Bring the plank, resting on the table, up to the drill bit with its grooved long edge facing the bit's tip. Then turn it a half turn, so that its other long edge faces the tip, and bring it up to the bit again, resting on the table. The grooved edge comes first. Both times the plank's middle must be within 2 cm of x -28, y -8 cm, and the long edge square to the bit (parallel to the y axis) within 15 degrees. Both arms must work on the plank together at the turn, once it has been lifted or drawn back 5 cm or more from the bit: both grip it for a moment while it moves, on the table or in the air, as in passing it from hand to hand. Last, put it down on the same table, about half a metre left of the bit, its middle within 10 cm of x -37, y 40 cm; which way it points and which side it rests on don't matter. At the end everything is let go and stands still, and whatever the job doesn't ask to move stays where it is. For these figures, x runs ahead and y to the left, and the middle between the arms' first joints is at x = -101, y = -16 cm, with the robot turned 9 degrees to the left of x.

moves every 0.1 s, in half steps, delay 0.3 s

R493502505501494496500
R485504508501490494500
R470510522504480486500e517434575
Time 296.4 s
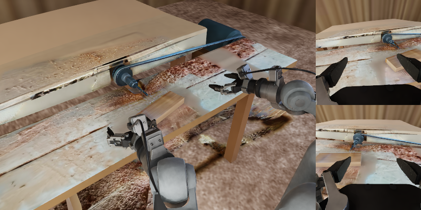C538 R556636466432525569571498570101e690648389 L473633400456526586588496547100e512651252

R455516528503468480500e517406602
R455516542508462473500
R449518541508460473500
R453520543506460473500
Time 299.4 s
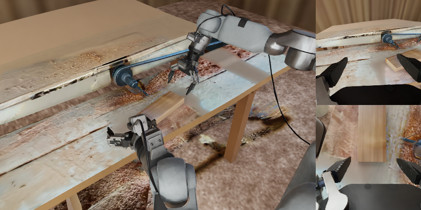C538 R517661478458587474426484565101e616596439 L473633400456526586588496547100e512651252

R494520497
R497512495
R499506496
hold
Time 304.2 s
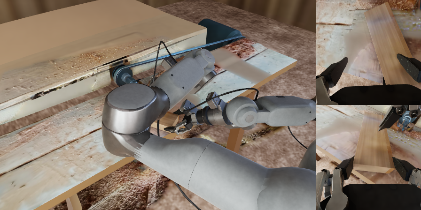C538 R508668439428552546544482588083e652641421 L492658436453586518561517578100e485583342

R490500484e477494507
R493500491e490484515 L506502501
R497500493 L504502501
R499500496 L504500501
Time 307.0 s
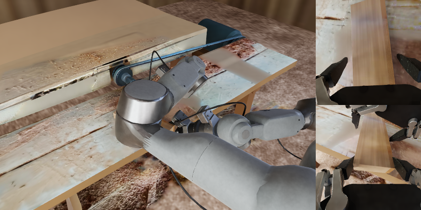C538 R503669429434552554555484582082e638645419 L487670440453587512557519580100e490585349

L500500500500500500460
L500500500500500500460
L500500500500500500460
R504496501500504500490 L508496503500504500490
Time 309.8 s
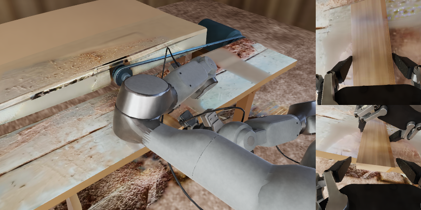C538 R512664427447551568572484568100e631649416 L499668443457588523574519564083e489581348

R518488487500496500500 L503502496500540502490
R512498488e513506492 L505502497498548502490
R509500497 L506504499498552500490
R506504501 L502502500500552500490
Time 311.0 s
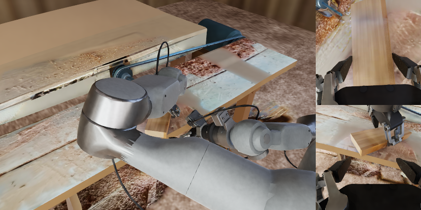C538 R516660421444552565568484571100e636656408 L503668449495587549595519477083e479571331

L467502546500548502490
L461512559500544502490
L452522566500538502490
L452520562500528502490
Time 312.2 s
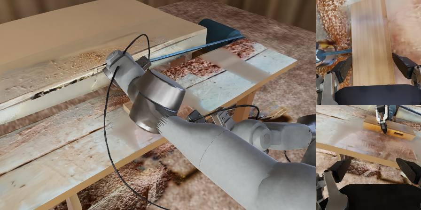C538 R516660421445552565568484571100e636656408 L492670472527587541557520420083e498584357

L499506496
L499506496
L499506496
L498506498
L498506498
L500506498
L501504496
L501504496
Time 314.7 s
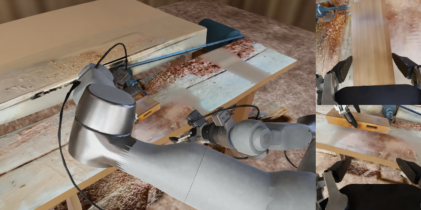C538 R516660421445552565568484571100e636656408 L471665441519588544571518432083e476572324

L385482430504478501490e482516431
L388480437504478499490
L382480436504478501490
L379482433504478503490
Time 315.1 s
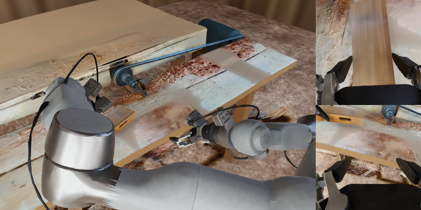C538 R516660421445552565568484571100e636656408 L448665423512588545581518444083e471572308

L375486431504478503490
L375490432504478501490e496526475
L386498440504478501490e496532487
L398502452504480501490
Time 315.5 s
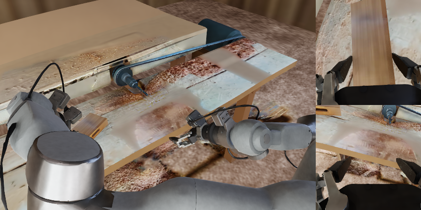C538 R516660421445552565568484571100e636656408 L426664408505588547588519457083e469574299

L433512472504488501490
L457518487504492501490
L483514504
L493504509
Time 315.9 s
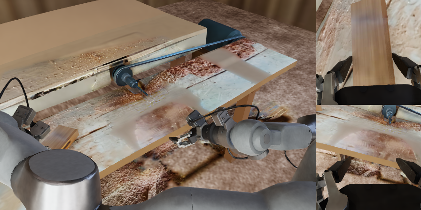C538 R516660421445552565568484571100e636656408 L405668395498588547593518469083e468580297

L495500509
L497500508
L499500508
L499500506
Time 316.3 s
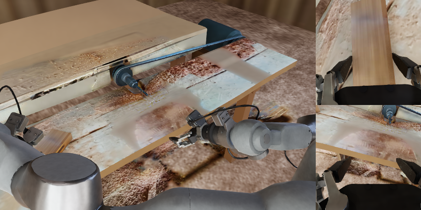C538 R516660421445552565568484571100e636656408 L401671394497588548594518472083e468582298

L499498506
L499498506
L499498506
L499498506
L499498508
L499498506
L499498506
L499498506
L499498506
L499496506502500502518
L499494504502500502518
L500486498502500502515
L499472494502500500505
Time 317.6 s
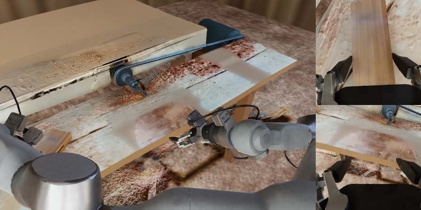C538 R516660421445552565568484571100e636656408 L401671394497588548594519472084e468582298

L498450486
L499436478
L498432475
L501434480
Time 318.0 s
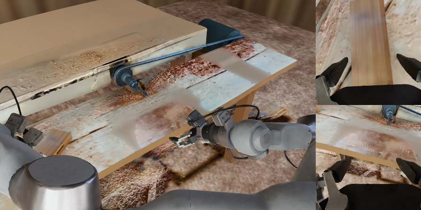C538 R516660421445552565568484571100e636656408 L402669392497588547594519472099e468581295

L502450488
L501462494
L500478498
L499484504
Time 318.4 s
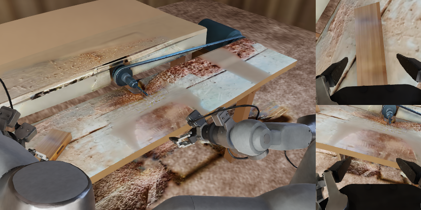C538 R516660421445552565568484571100e636656408 L402659386497588548594519472099e468576289

L499488506
L499488504
L499492504
L500496502
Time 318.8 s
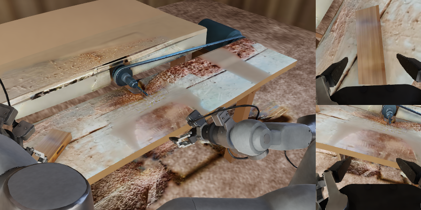C538 R516660421445552565568484571100e636656408 L402656385497588548594519472099e469575287

hold
hold
hold
hold
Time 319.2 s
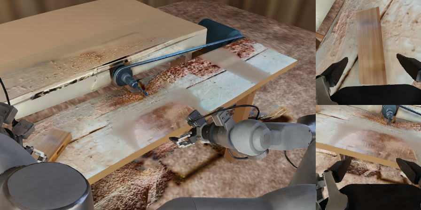C538 R516660421445552565568484571100e636656408 L402656386497588548594519472099e469575287

hold
hold
hold
hold
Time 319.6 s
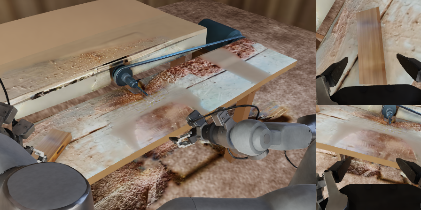C538 R516660421445552565568484571100e636656408 L402655386497587548594519472099e469575286

hold
hold
hold
hold
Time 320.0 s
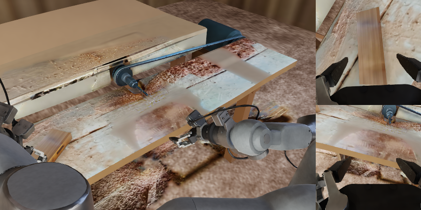C538 R516660421445552565568484571100e636656408 L402655386497587548594519472099e469575286

done
